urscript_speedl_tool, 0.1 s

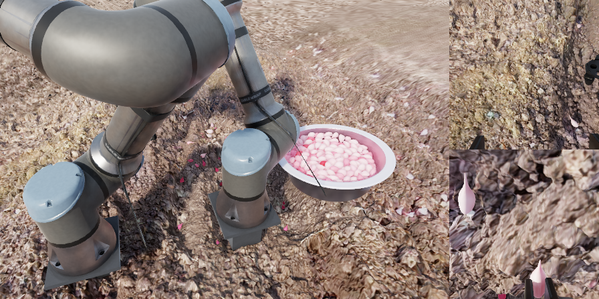R -286 660 938, 20 94 -28, 24 23 94, 13. L -516 221 754, -14 88 45, 95 -1 31, 88. Camera 753, 0 61 79, 100 0 0

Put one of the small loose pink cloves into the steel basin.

speedl(in_tool([0.000, 0.000, 0.000, 0.00, 0.00, 0.00]), a=5) # right
rq_move(254) # right
speedl(in_tool([0.000, 0.000, 0.000, 0.00, 0.00, 0.00]), a=5) # left
rq_move(0) # left
